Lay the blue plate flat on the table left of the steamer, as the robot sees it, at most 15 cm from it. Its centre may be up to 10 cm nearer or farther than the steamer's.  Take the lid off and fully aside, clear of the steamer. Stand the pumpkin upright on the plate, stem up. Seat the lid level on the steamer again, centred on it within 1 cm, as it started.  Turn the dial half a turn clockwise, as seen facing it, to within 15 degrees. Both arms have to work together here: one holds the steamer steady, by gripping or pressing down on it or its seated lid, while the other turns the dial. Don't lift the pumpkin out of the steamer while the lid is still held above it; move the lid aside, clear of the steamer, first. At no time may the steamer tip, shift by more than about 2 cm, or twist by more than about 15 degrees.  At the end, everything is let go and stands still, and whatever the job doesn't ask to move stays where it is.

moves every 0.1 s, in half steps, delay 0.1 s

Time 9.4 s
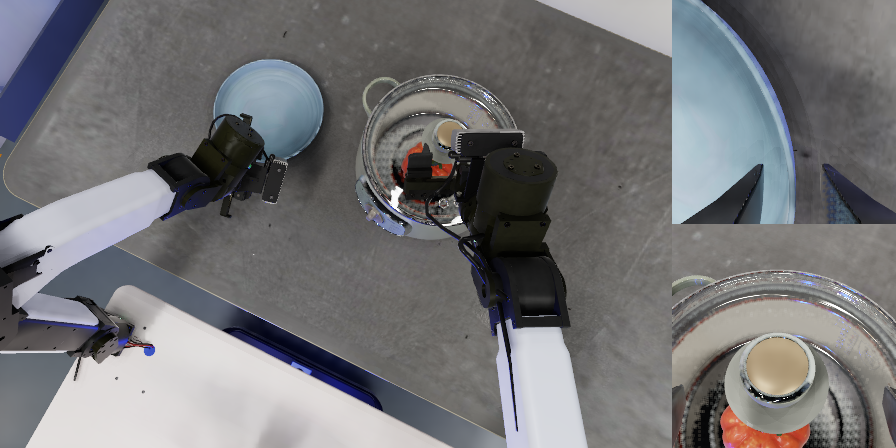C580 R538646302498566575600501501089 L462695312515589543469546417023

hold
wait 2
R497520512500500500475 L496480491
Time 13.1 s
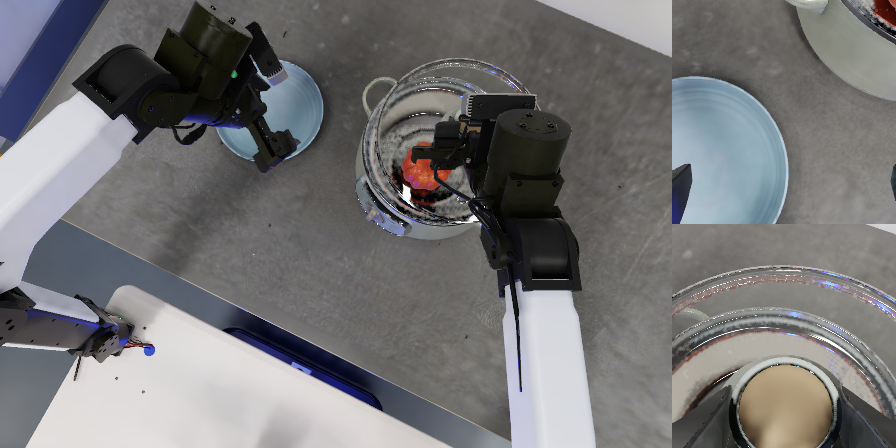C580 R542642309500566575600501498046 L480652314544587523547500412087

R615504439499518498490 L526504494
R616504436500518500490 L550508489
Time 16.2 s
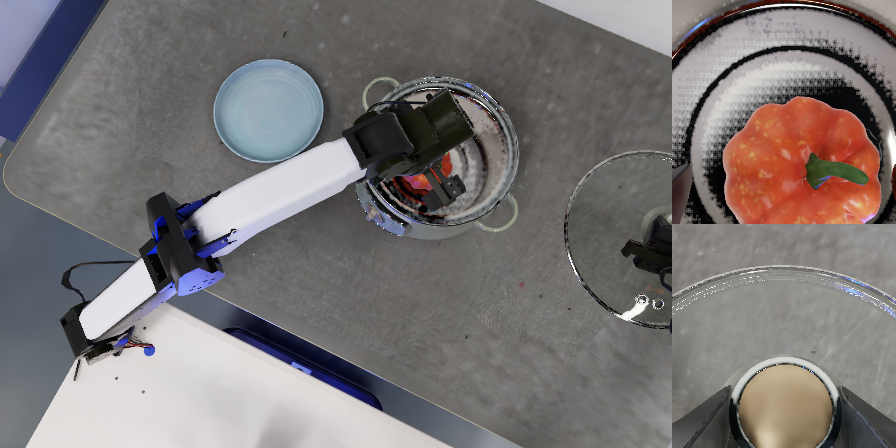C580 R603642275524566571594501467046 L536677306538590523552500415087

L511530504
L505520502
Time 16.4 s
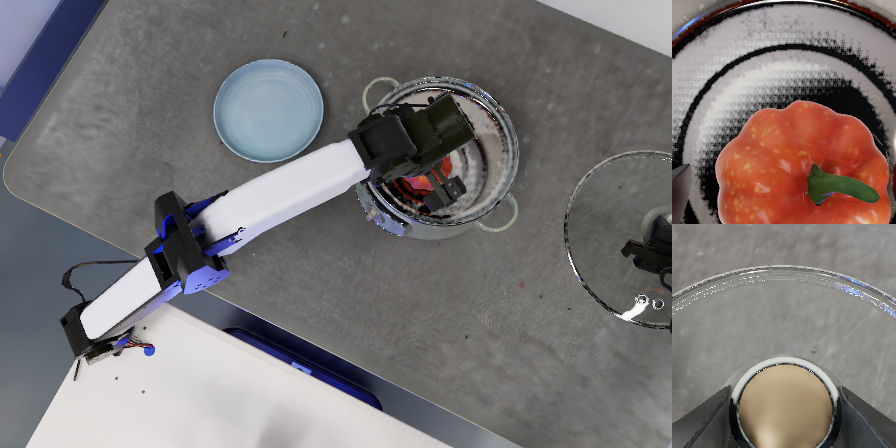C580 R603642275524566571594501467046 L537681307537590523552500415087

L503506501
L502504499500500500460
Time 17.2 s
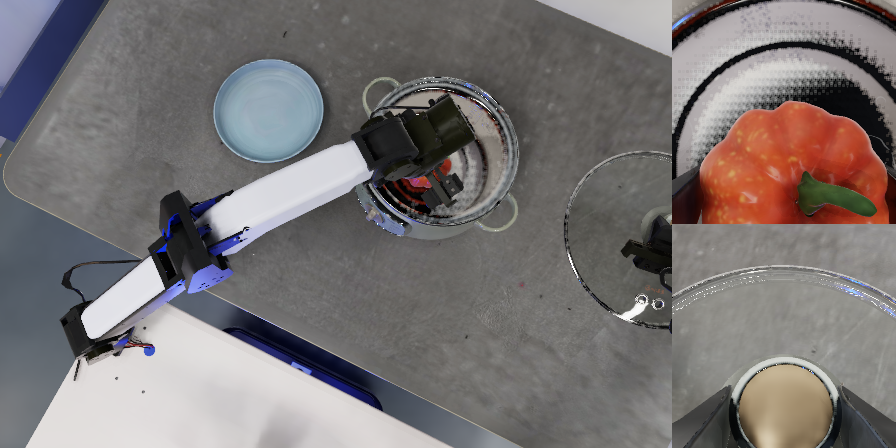C580 R603642275524566571594501467046 L537682307537590523552501415074

L488462493501502497490
L480426494504502494490
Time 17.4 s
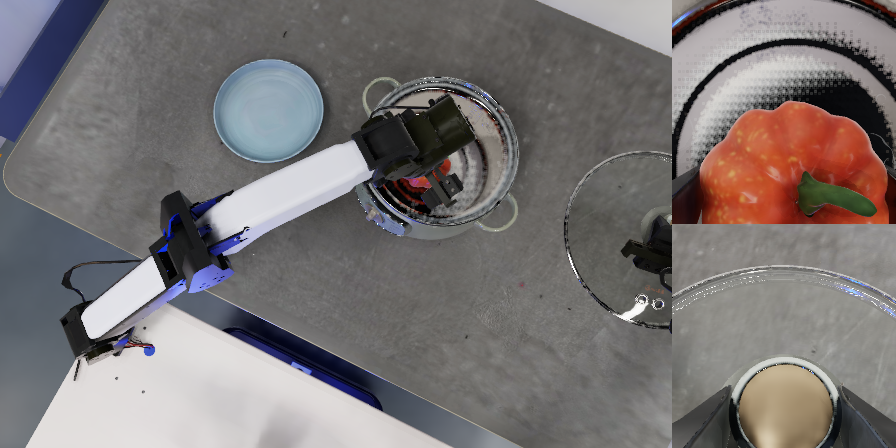C580 R603642275524566571594501467046 L536681307536590523552501415073

L478398500507500488490
L474388501507502488490
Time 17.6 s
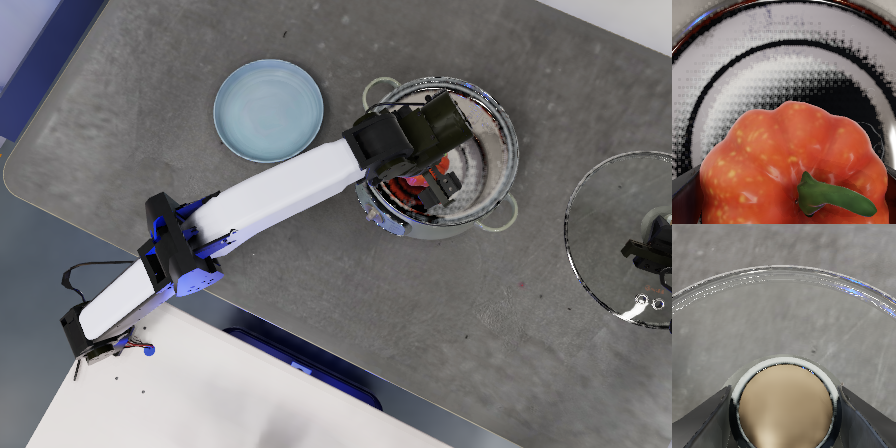C580 R603642275524566571594501467046 L535674306538589524552500415073

L473390504507502488490
L473416504505502491490
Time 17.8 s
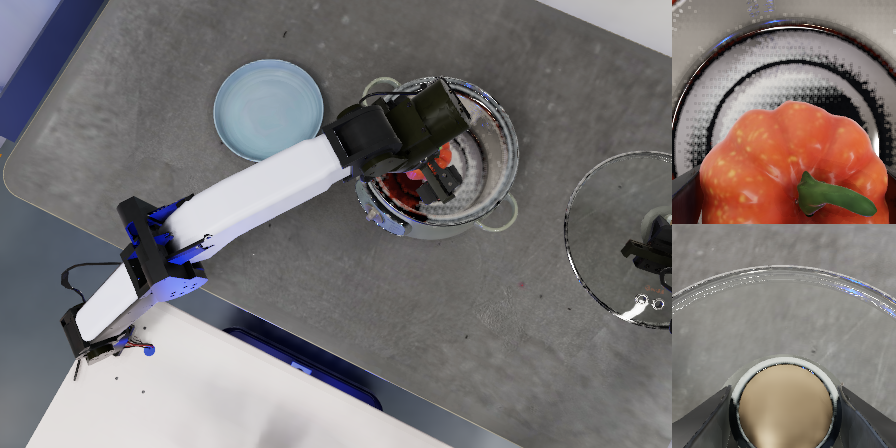C580 R603642275524566571594501467046 L533664306542587526552500415073

L479434503504502494490
L490464498
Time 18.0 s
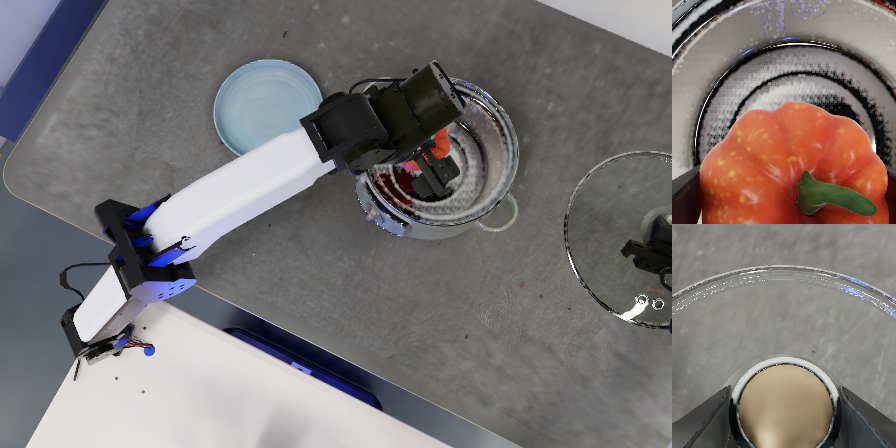C580 R603642275524566571594501467046 L530656307545585528552500415073

L495484498
L497496499
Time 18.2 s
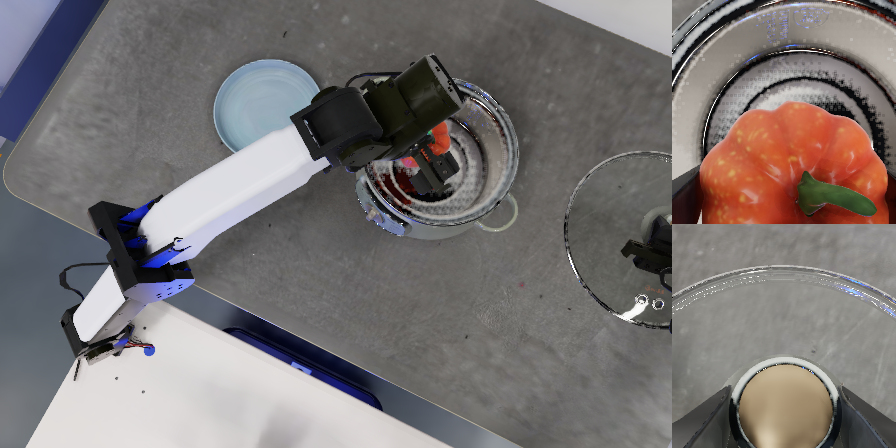C580 R603642275524566571594501467046 L530654307545585528552500415073

L499494498
L500492500
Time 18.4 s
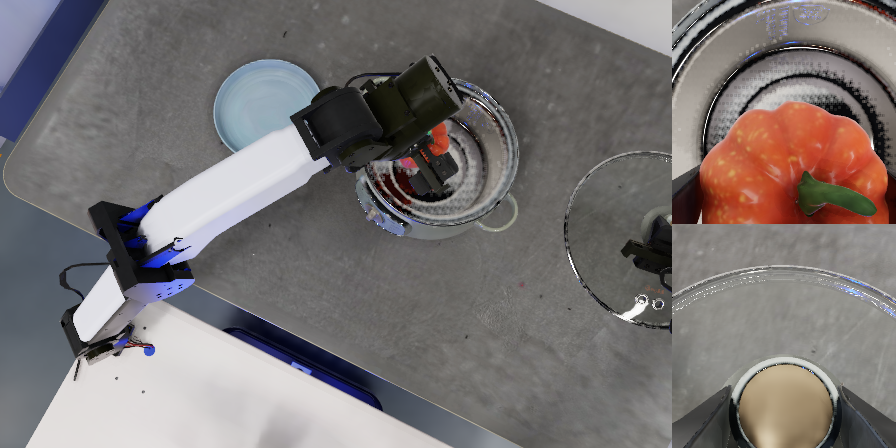C580 R603642275524566571594501467046 L529654307545585528552501415073

L502490499
L500492500
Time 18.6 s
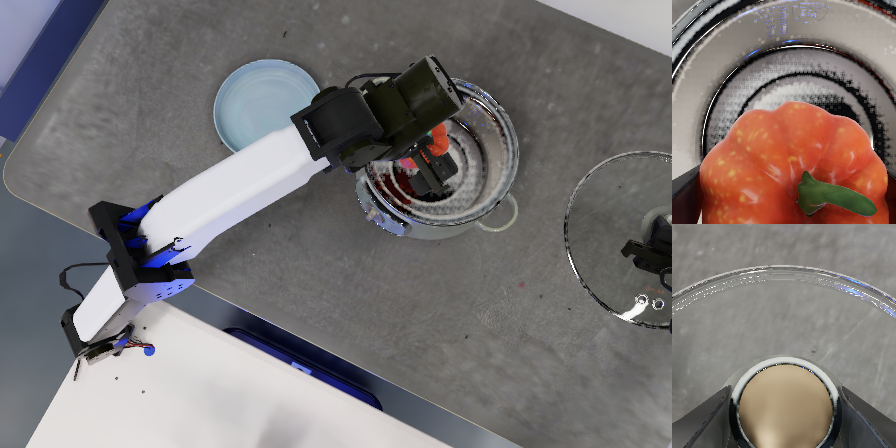C580 R603642275524566571594501467046 L529654306545585528552500415073

hold
hold
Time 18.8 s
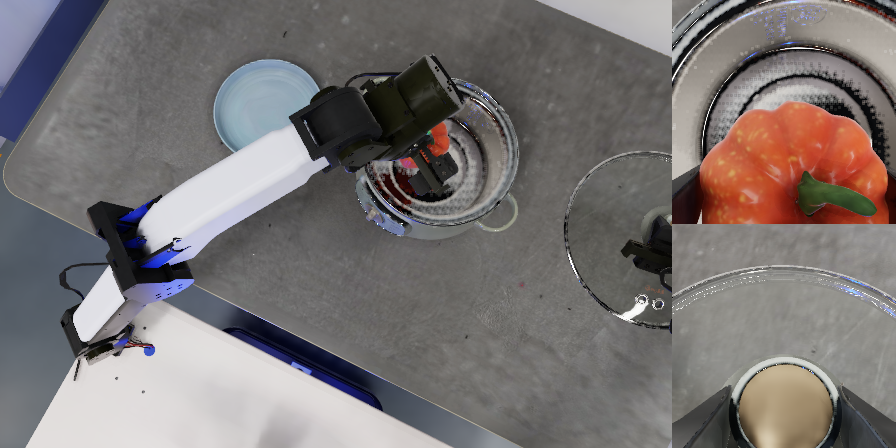C580 R603642275524566571594501467046 L529654306545585528552500414073

hold
hold
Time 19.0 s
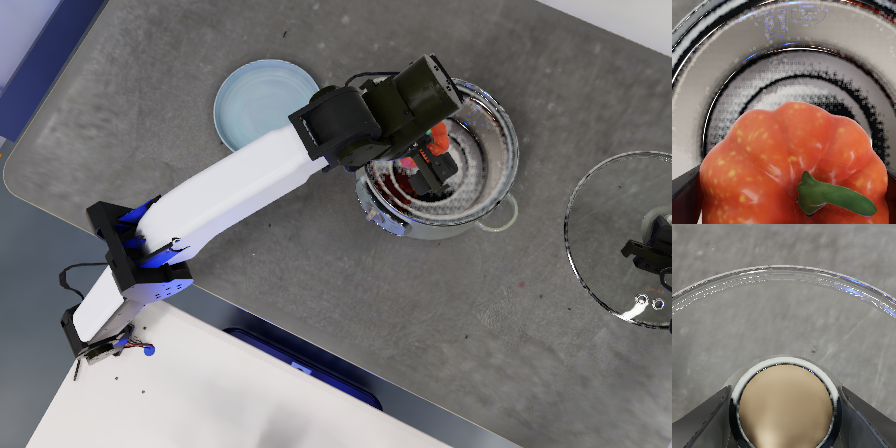C580 R603642275524566571594501467046 L529653306545585528552500414073

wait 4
L477500513500496500490
L454500524498492501490
L418494547498486501490
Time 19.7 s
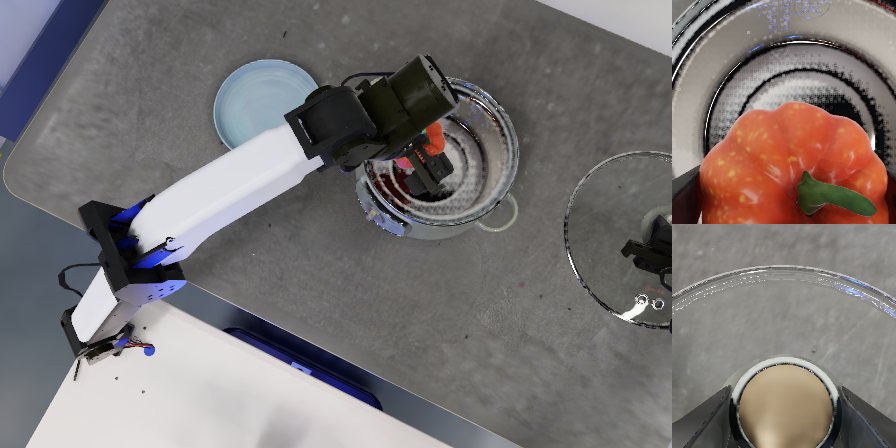C580 R603642275524566571594501467046 L526654307544585527553500415073

L396496560497484504490
L380496568497484504490
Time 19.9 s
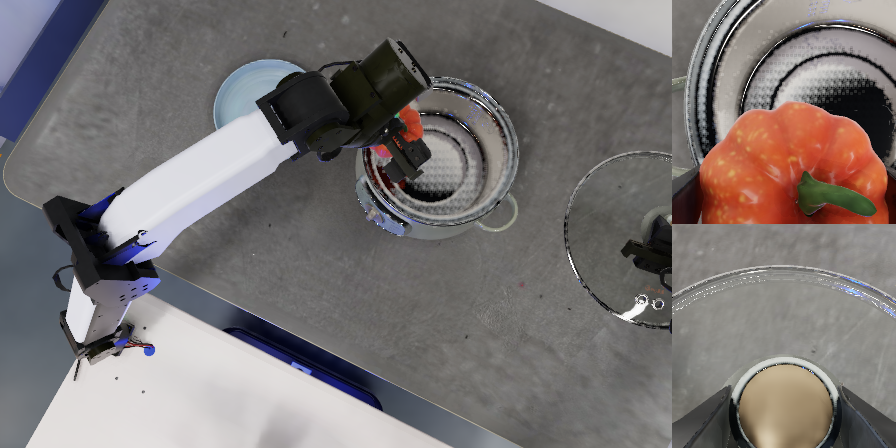C580 R603642275524566571594501467046 L518653312542586529557500418073

L377498567496484506490
L378500565496484506490
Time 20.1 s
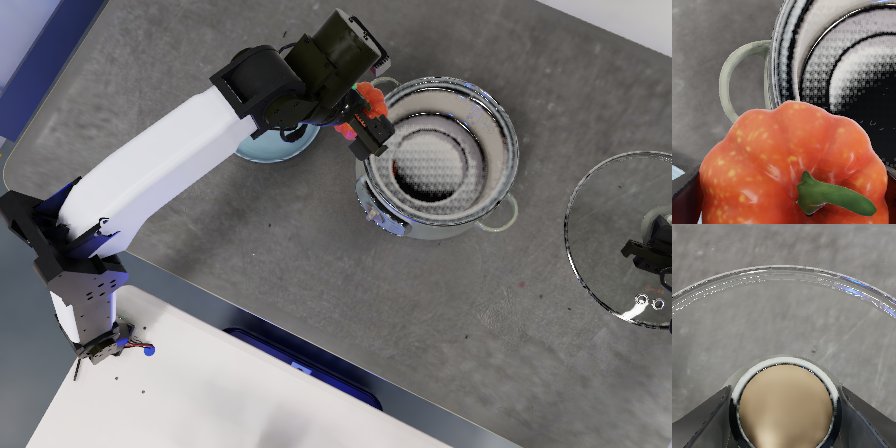C580 R603642275524566571594501467046 L505653319539587530562500422073

L376504561494484507490
L377520558494484505490
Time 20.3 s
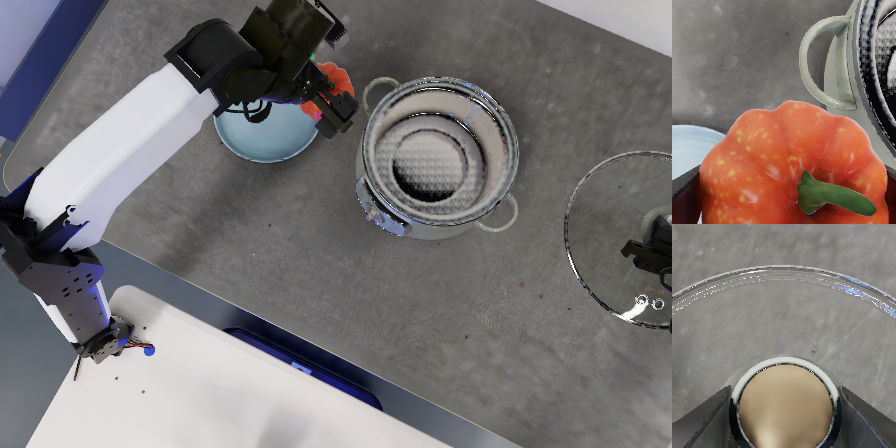C580 R603642275524566571594501467046 L493653326536588532567500426073

L379534557494486505490
R476500514500496500490 L412574544495490504490
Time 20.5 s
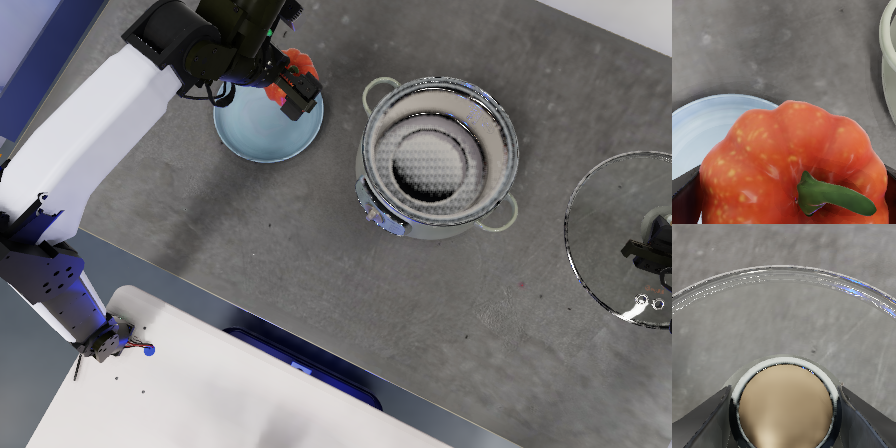C580 R603642275524566571594501467046 L480655332532589532571499430073

R451500528500492500490 L440606533499494503490
R412498548500486500490 L479624517
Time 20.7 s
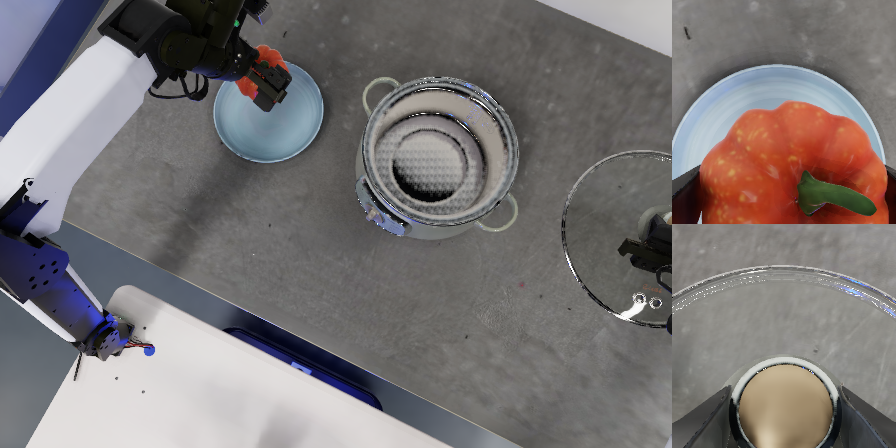C580 R601643276523567571595501468046 L471664336528591531575500433073

R391492560503484501490 L500624509
R380490568504484500490 L509596509
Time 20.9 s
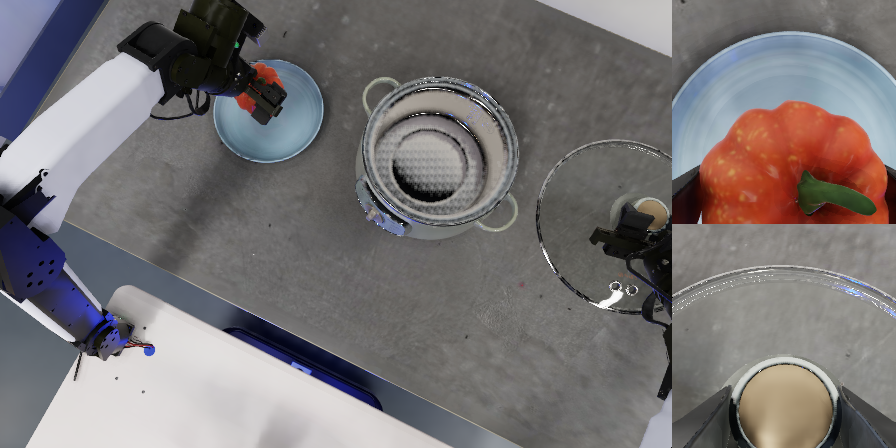C580 R592644281519567572596501474046 L469676336528591531575500433073

R379490571504484498490 L508576507
R381492572503486496490 L508548507
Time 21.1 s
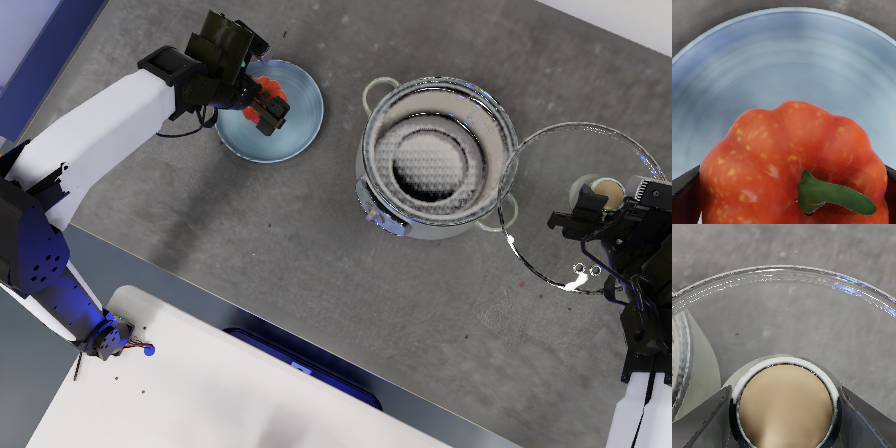C580 R579643288513567573598502481046 L469686337528591531574500433073

R382492574502486499490 L506540504
R382490574502486499490 L505522502
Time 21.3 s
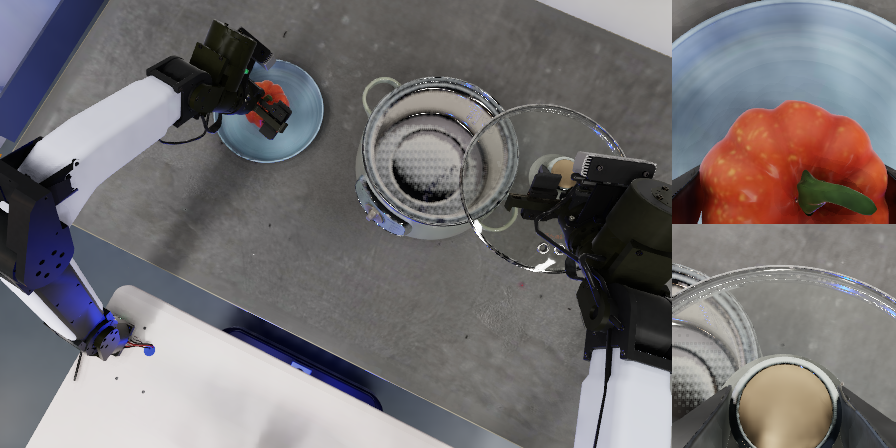C580 R566644295508567574599501488046 L469690337529590532574500433073

R383492571502486499490 L504512500
R390500563501488497490 L504504498500500500516
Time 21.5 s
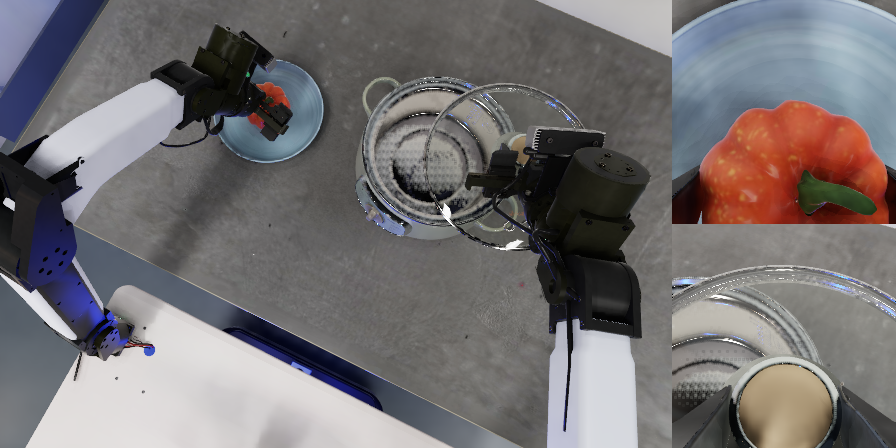C580 R554643302503567574600501494046 L469691337529590533574500433073

R398508560501490497490 L501504497498500501516
R442524536 L501504497498500501513
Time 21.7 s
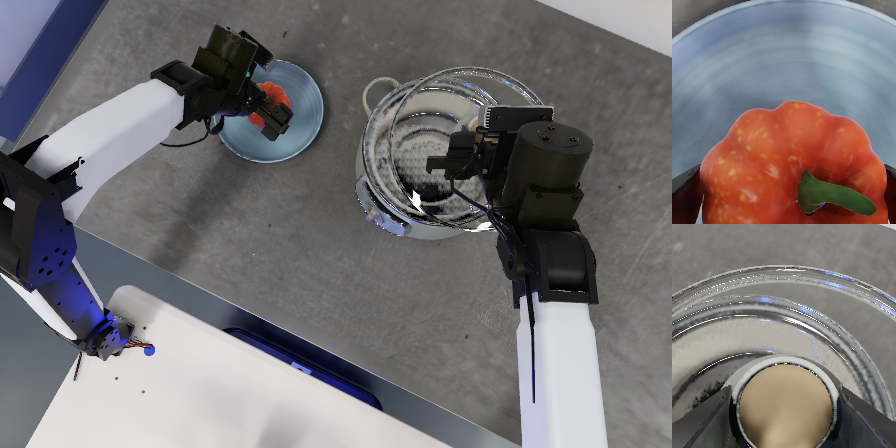C580 R542644308498567574600501501046 L469691337529590533574500433081

R481536516 L501504497
R512524506503506496490 L501504497
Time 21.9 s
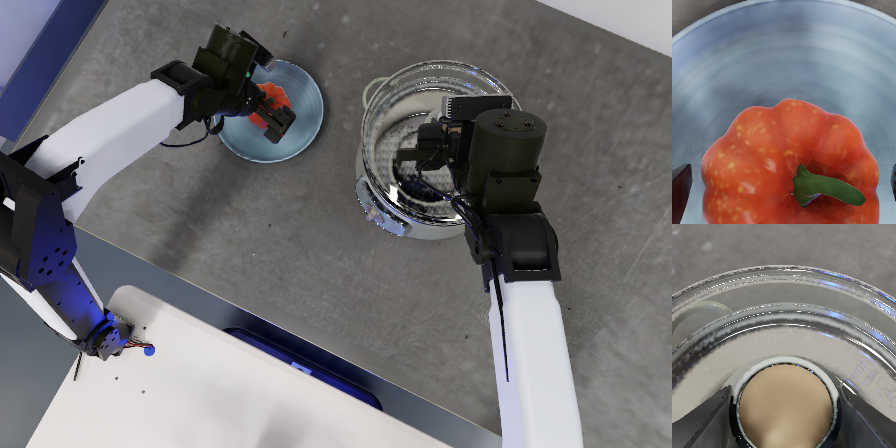C580 R535647311496567574600502504046 L469692337529590533574500433087

R514504507503506496490
R510490506505504497490
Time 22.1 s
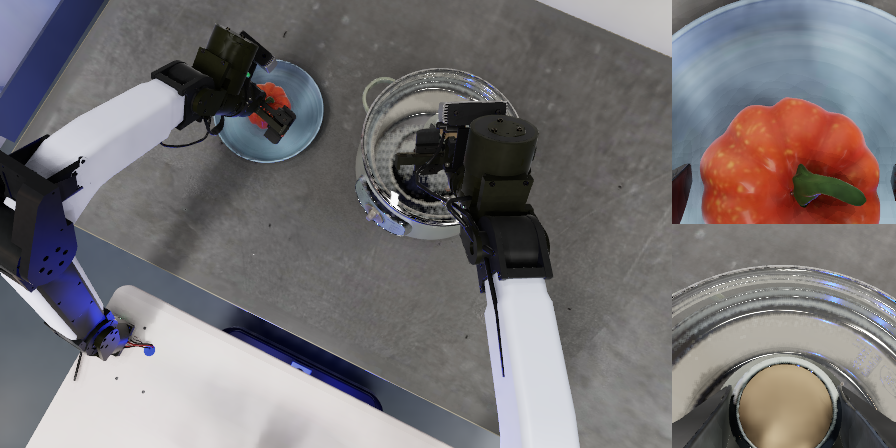C580 R536650311497568573600501503046 L469692337529590532574500433087

R505490506505504497490
R507490506
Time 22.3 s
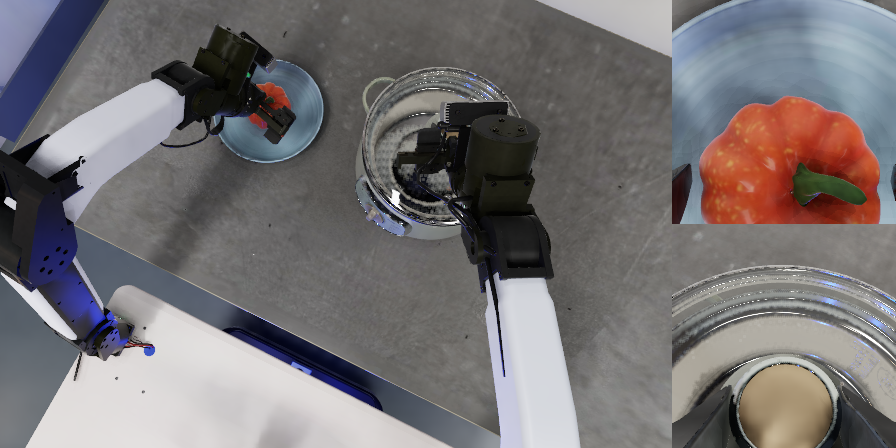C580 R536650311497567574600501503046 L469692337529590532574500433087

R506492504
R505494502
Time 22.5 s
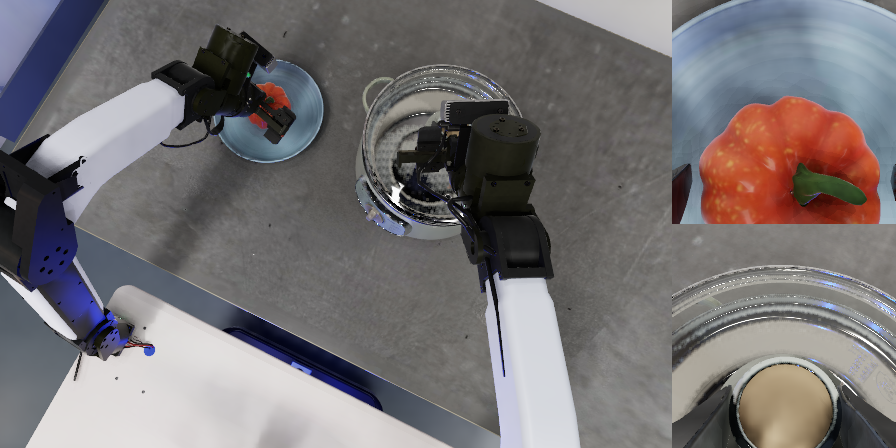C580 R537650312498567574600501502046 L469692337529590532574500433087

R503496501
R501496502
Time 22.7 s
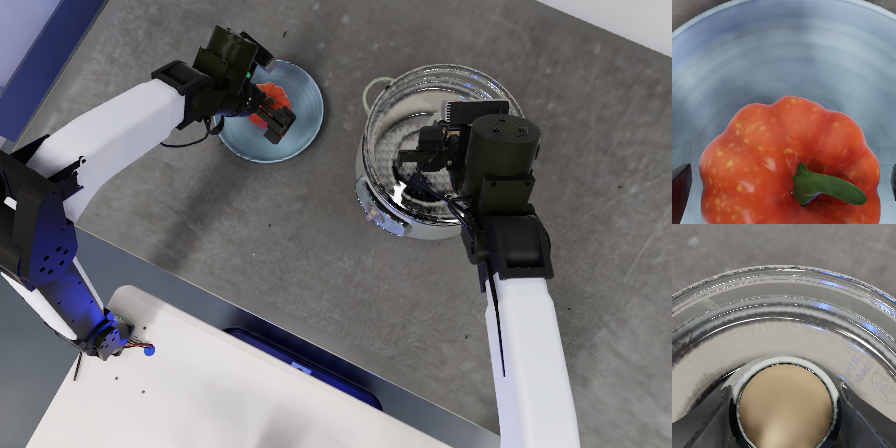C580 R537650312499567575600500502046 L469692337529590532574500433087

hold
hold
